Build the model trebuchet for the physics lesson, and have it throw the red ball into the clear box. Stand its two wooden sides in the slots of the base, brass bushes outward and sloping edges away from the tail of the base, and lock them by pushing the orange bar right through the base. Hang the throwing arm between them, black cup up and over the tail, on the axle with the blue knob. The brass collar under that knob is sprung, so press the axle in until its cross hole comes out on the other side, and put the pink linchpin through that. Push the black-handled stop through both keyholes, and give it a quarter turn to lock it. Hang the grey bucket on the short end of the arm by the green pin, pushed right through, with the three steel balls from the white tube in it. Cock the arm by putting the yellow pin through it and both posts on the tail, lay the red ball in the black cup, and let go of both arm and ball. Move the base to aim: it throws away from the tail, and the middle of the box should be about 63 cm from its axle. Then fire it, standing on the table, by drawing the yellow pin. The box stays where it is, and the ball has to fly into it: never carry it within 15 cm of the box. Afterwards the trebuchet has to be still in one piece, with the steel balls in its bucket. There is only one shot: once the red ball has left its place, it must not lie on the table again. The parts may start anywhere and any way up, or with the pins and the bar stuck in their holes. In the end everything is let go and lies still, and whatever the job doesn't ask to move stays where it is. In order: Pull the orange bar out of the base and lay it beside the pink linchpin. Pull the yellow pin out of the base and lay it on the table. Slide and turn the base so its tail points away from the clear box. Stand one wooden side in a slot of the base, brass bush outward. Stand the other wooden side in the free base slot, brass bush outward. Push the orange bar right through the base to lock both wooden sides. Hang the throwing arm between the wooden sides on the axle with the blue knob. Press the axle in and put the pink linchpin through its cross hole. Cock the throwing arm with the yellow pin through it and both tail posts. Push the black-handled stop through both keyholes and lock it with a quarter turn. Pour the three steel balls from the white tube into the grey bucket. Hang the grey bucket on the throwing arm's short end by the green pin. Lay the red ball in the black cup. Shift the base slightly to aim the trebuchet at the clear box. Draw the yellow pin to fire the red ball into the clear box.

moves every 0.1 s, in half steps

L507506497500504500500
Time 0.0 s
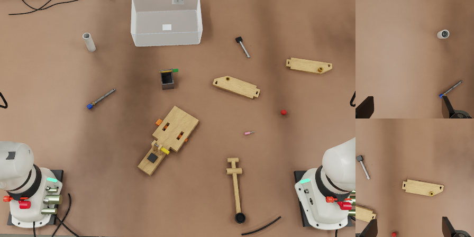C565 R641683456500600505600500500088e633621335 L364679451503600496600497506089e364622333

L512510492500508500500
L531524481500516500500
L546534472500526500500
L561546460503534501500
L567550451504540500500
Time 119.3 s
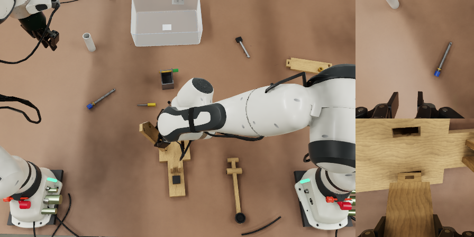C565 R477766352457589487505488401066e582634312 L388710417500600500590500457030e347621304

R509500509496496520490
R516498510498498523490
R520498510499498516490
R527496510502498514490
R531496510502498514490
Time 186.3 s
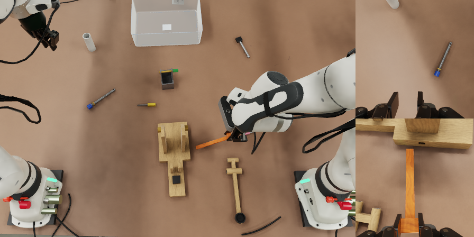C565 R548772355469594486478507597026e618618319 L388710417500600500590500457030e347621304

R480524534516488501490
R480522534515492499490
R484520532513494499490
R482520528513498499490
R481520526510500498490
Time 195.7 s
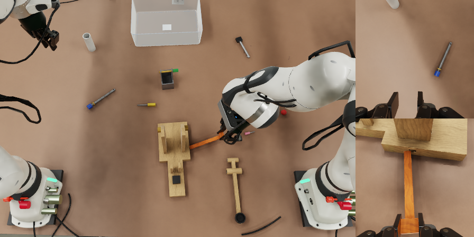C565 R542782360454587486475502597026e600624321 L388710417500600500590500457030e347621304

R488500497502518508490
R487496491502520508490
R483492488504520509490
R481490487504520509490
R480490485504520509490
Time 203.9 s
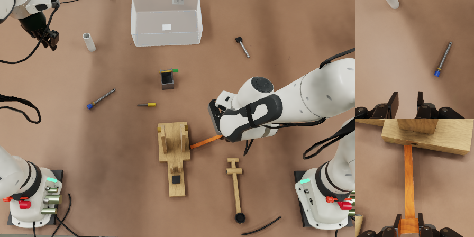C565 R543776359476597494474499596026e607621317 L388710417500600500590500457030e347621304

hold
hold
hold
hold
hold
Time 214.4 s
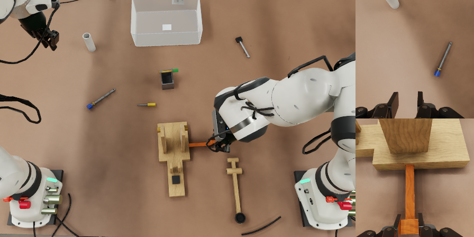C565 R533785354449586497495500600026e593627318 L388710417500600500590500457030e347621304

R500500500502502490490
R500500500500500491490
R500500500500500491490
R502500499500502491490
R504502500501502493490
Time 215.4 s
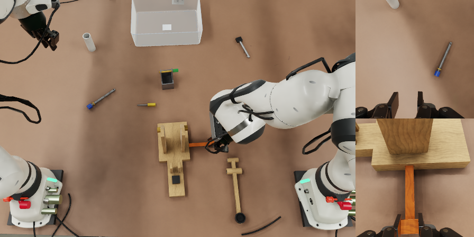C565 R532785354453588498495500600026e592627317 L388710417500600500590500457030e347621304

R507502501
R507502501
R507502501
R507502501
R500498500501500497490
R492496502499500494490
R489500505501496497490
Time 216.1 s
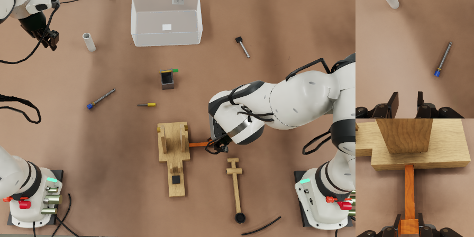C565 R532785354454589498495500600026e592628317 L388710417500600500590500457030e347621304

R486502507501494502490
R482506504500496509490
R479508499501500511490
R478504495500504509490
R480500494500506504490
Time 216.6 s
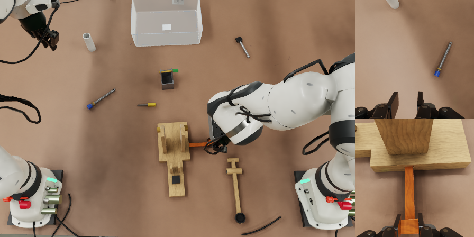C565 R531786354454589498496500600026e591628316 L388710417500600500590500457030e347621304

R477496498500502500490
R473494499499498498490
R470496503498496501490
R469500504498494505490
R470504501500496509490
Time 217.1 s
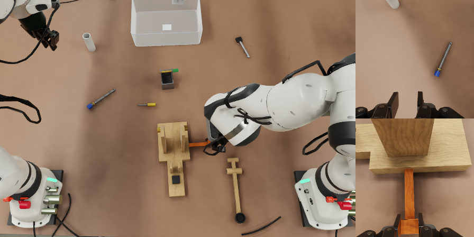C565 R530785354455590498495499600026e590628316 L388710417500600500590500457030e347621304

R470506497499500512490
R472504493500502509490
R477500493500504504490
R479498497499500503490
R478498499499498503490
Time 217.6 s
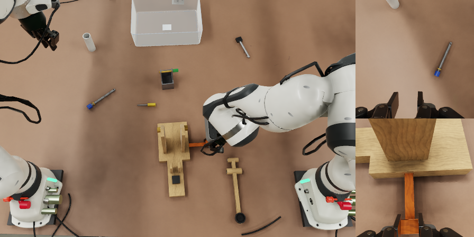C565 R528786354454589499496499600026e589629316 L388710417500600500590500457030e347621304

R478500499
R478500499
R482500500
R487500500
R491500500
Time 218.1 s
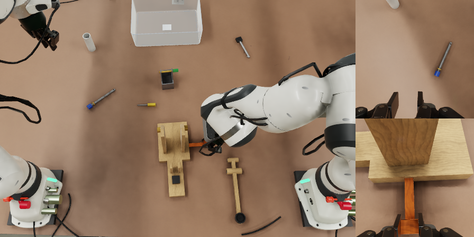C565 R526785353454589499496499600026e589629316 L388710417500600500590500457030e347621304

R493500499
hold
hold
hold
hold
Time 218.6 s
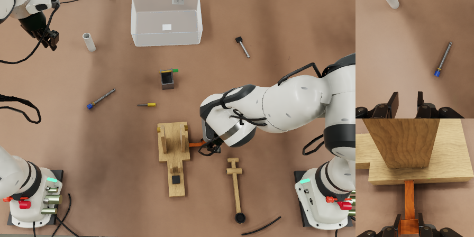C565 R525785353454589498495499600026e589629316 L388710417500600500590500457030e347621304

hold
hold
hold
hold
hold
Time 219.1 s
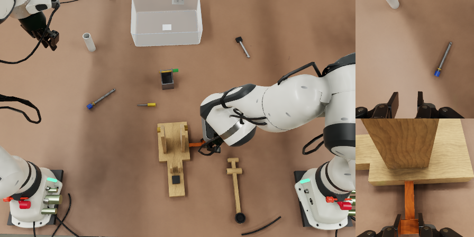C565 R525786353453588498495500600026e589630316 L388710417500600500590500457030e347621304

R504500498500498500514
R504500500500498500510
R504500500500500500510
hold
hold
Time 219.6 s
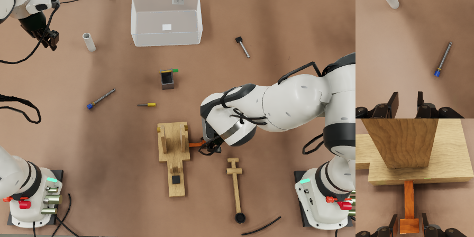C565 R525786354453588498495500600036e589630316 L388710417500600500590500457030e347621304

hold
hold
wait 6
R509498500499498507500
R518498500500498513500
R527498505500500518500
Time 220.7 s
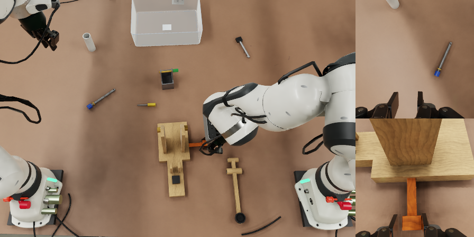C565 R527787353451587497494500600036e589629317 L388710417500600500590500457030e347621304

R530494508500500520500
R526490508500500518500
R520488506499500516500
R517488503498500514500
R517488503500502513500
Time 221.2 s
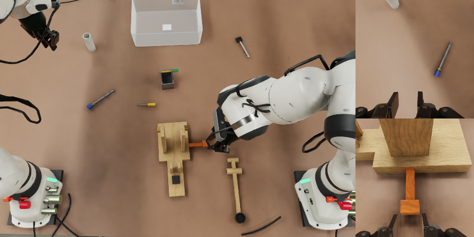C565 R531787354443582495493501600036e591628319 L388710417500600500590500457030e347621304

R517490503501502515500
R515490504500502513500
R511490504500502509500e508494494
R506490504e506494490
R501490502
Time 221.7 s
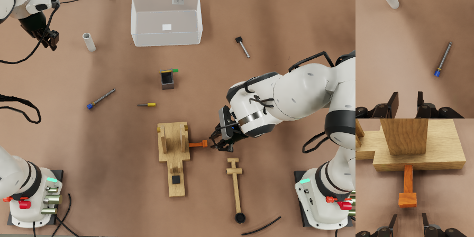C565 R534787355438579495494501600036e592628320 L388710417500600500590500457030e347621304

R498492496
R497494495
R498494496
R499496498
hold
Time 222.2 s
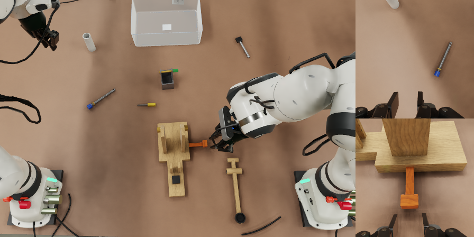C565 R533786354438578495493500600036e592628319 L388710417500600500590500457030e347621304

hold
R500500500500500500463
R500500500500500500463
R500500500500500500466
R497500499500500500476
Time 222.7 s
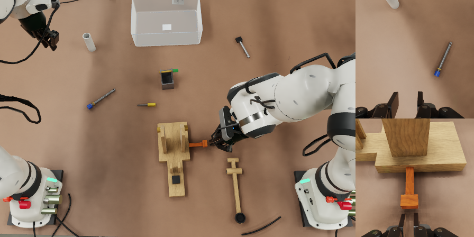C565 R533786354438578496494500600009e593627318 L388710417500600500590500457030e347621304

R497500499500500500486
R496500500500500500495
R494500501e490504483
R491500500e487504482
R488504499
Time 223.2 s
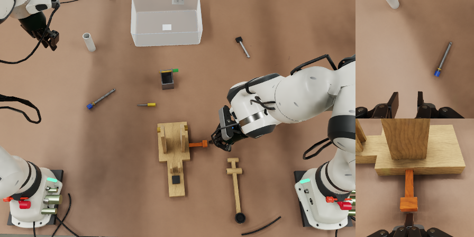C565 R532785354437578496493500600000e593627317 L388710417500600500590500457030e347621304

R488508497
R485506501
R482504504
R478504506
R478506506
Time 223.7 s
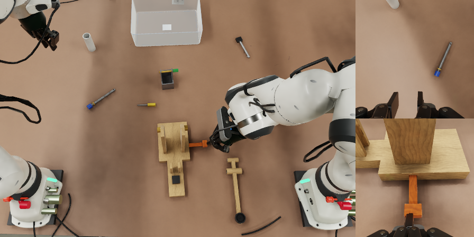C565 R530784353437577495493501600000e593627316 L388710417500600500590500457030e347621304

R478514506e468518480
R478522506e459522475
R477524507
R476526509
R469518510
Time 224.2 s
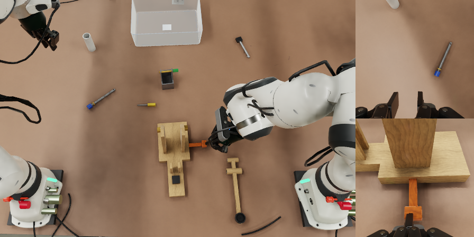C565 R529784352437577495494501600000e592627314 L388710417500600500590500457030e347621304

R466512512
R460512510
R460514510
R468526506501498493500
R474534506501498493500e448532474
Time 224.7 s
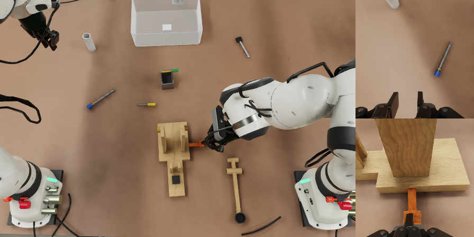C565 R525782353435576495494501600000e591628313 L388710417500600500590500457030e347621304

R472534502501498493500e449532471
R468534502501498493500
R462528500501498493500
R458522500501498493500
R453522502501498493500
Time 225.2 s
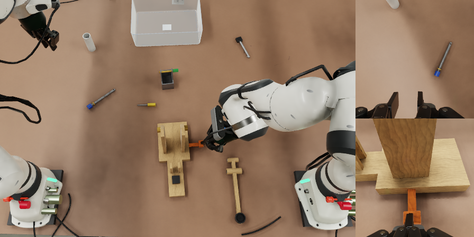C565 R523782353436576496495501600000e590628312 L388710417500600500590500457030e347621304

R451522503501498493500
R465532505503498492500
R473536508503498492500
R475538507503498492500
R472540506503498492500
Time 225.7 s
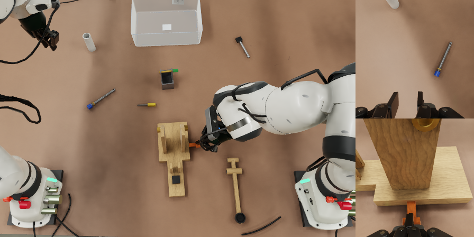C565 R518782353435576496494501600000e588629310 L388710417500600500590500457030e347621304

R474540506500498491500
R477536502500498491500
R480534500500498491500
R487534500502498490500
R491534500502498490500
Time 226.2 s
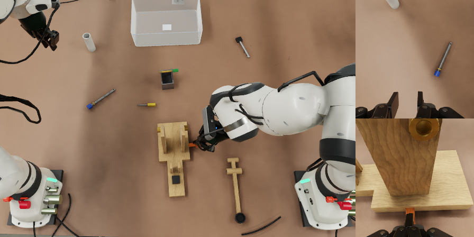C565 R516782353435576496494501600000e587630310 L388710417500600500590500457030e347621304

R493534499502498490500
R493534499502498490500
R496534500500498491500
R500532500500500491500
R507524506501500493500
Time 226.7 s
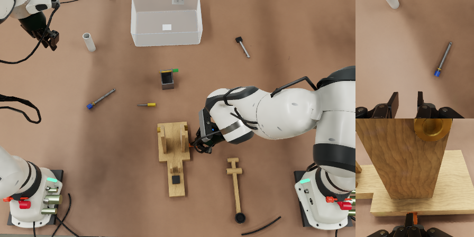C565 R513784352436577495493501600000e584632309 L388710417500600500590500457030e347621304

R512516507501500493500
R515512508502500495500
R515512508502500495500
R515512508502500495500
R515512508502500495500
R515512508502500495500
R515512508502500495500
R515512508502500495500
R515512508502500495500
R515512508502500495500
R514506507
R513498505
R515484504501500497500
R517468503
R537464504
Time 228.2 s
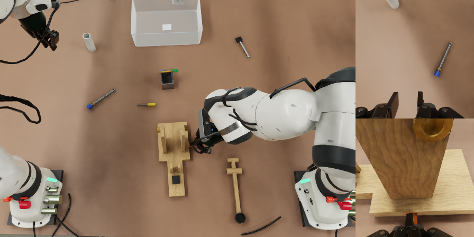C565 R513784352437578495494501600000e584632309 L388710417500600500590500457030e347621304

R556458507
R576458506
R584460505
R576460502499498503500
R567468497
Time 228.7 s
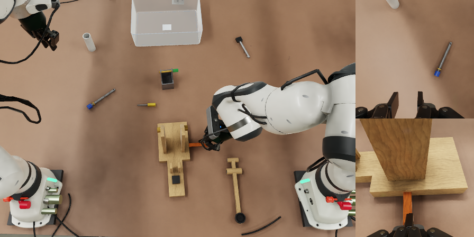C565 R522783354439579497495501600000e588629310 L388710417500600500590500457030e347621304

R560476496
R554482497
R545492497
R540498496
R535504495
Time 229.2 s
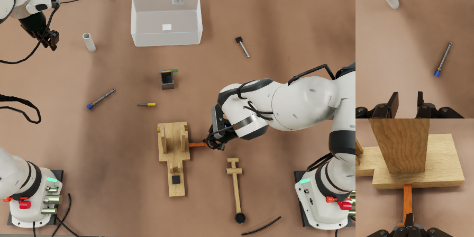C565 R526782355439579497495500600000e591627312 L388710417500600500590500457030e347621304

R533510495
R533516495
R533520495e490506494
R533520495e490506494
R533520495
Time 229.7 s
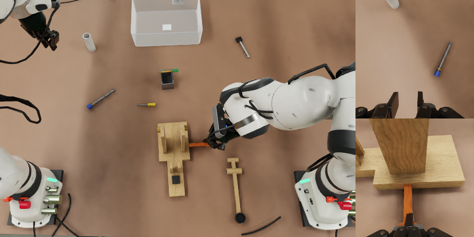C565 R526782355437578495494501600000e591628312 L388710417500600500590500457030e347621304

R533520495
R533520495
R533520495
R533520495
R533520495
R533520495
R533520495
R533520495
R533520495
R533520495
R533520495
R530516497
R525512497
R519500498
R511490499500500500500
R520486500
R527484501
R547486500502498499500
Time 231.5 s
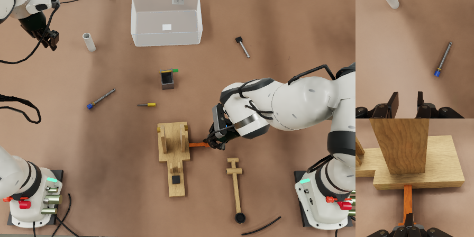C565 R527782355437578495494501600000e591628311 L388710417500600500590500457030e347621304

R562486500
R564488499
R564494494
R559500490502496499500
R543498489e523488502
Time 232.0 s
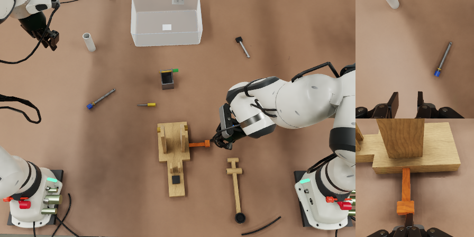C565 R534784356440580497495501600000e592627312 L388710417500600500590500457030e347621304

R524496491e514492498
R512498492501496506500
R504502489499496507500
R503506492499498507500
R504506494499498507500
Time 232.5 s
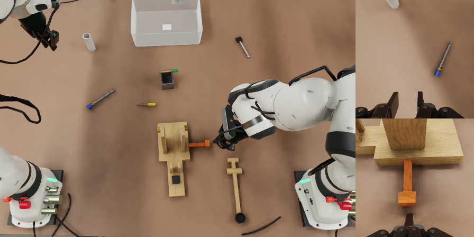C565 R537786355441581496494500600000e590628311 L388710417500600500590500457030e347621304

R500506496499500507500
R498500496500500509500e492504488
R496494495500500509500e498500492
R494490496500500509500
R494488496500500509500
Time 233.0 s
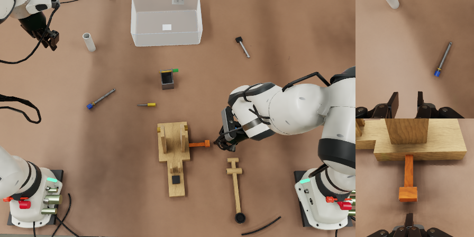C565 R538788355441581495492500600000e588630309 L388710417500600500590500457030e347621304

R495486498500502509500
R493484499498502510500
R496486497499502507500
R500490496
R501492493
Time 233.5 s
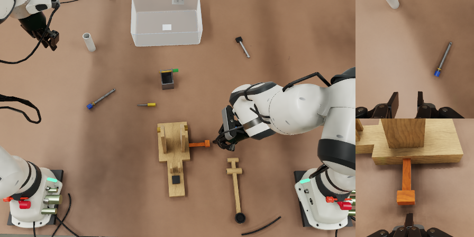C565 R537787355439579496494500600000e588630308 L388710417500600500590500457030e347621304

R501492493
R499492494
R500492496
R499494498
hold
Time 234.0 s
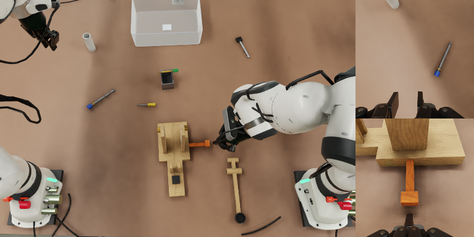C565 R537786354438578496494501600000e589629309 L388710417500600500590500457030e347621304

hold
R502502504
R504504503
R504504503
R504504503
R502504504
R502502504
R502502504
R495502503
R486502502
R477502502
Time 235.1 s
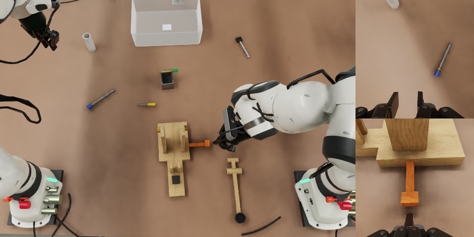C565 R537786354438578496494501600000e589629309 L388710417500600500590500457030e347621304

R471502500
R471502498
R471502498
R472502498e482512475
R473504495e478514473
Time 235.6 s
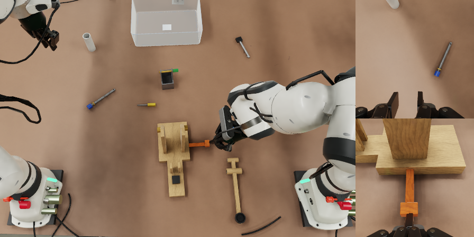C565 R533785354437578496493500600000e589629309 L388710417500600500590500457030e347621304

R473512495
R472518498
R469518499
R464518499
R458512500
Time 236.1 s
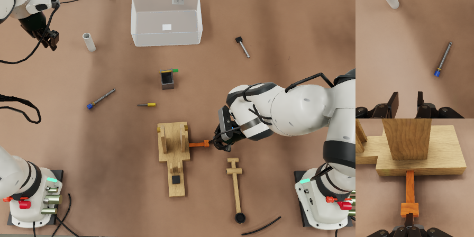C565 R532785354438578496493500600000e589629308 L388710417500600500590500457030e347621304

R454508502
R447508501
R443508500
R437512498
R434518496
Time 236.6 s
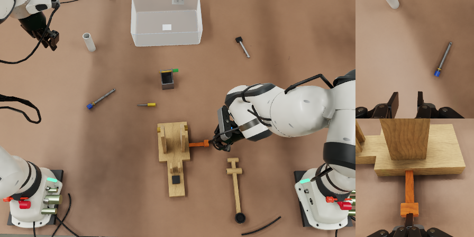C565 R532785354439579497494500600000e589629307 L388710417500600500590500457030e347621304

R429518494
R423518492
R419512492
R414506492
R412506491
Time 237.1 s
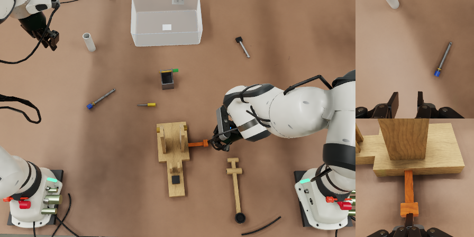C565 R531785355439579497495499600000e589629307 L388710417500600500590500457030e347621304

R409506490
R409512490
R409518490497496504500
R409518490495496504500
R408518488495496504500
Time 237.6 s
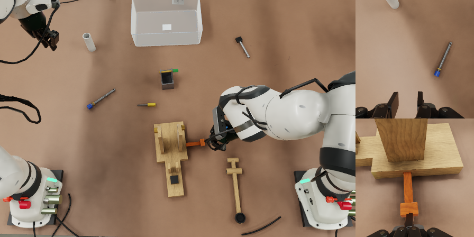C565 R528785355440580498495499600000e587630305 L388710417500600500590500457030e347621304

R408512483495496504500
R409506481495496504500
R411510480495496504500
R415512478495496504500
R444520484
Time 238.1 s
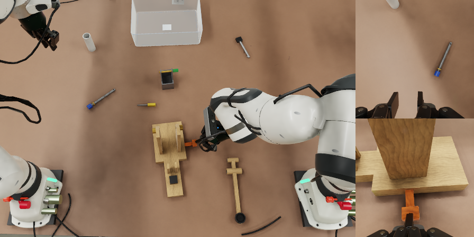C565 R519783354438578497493499600000e585632304 L388710417500600500590500457030e347621304

R473524489
R481522491
R481522491
R481522491
R481522491
R481522491
R481522491
R481522491
R481522491
R481522491
R481522491
R481522491
R499514498496494497500
R519504507496488497500
R528508507496488497500
R531510505496492500500
